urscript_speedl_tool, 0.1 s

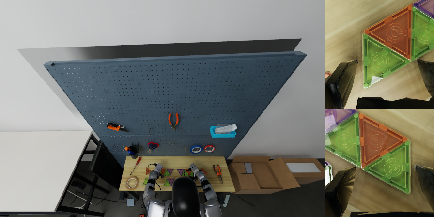R 227 1220 330, -25 91 32, 87 6 49, 74. L -74 1221 336, 26 92 30, 86 -7 -51, 74. Camera 1237, -3 73 69, 100 4 0

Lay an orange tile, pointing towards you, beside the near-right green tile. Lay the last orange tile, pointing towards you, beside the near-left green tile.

speedl(in_tool([0.014, -0.004, -0.027, 0.00, 0.00, 0.00]), a=5) # right
rq_move(21) # right
speedl(in_tool([0.006, 0.005, -0.030, 0.00, 0.00, 0.00]), a=5) # left
rq_move(19) # left
